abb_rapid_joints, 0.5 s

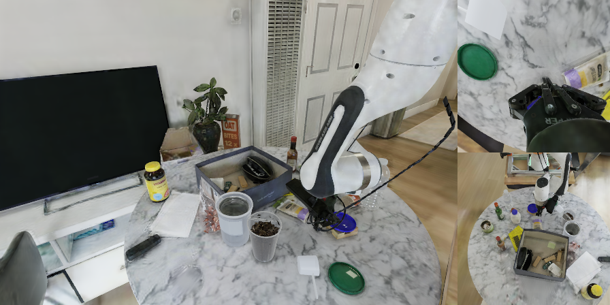R joints 23 32 -15 -139 44 169 81, 452 3 18, 0 0 -100, 92 -40 0, 7. Camera 247 571 577, 66 -60 -45, -69 -72 -5
MoveAbsJ [23.3,32.5,-15.1,-138.6,43.9,168.5,80.5], vmax, fine, tool0;
g_MoveTo 6.8;

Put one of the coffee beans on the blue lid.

MoveAbsJ [34.4,17.9,-31.0,-147.8,31.1,162.3,88.2], vmax, fine, tool0;
g_MoveTo 0.0;
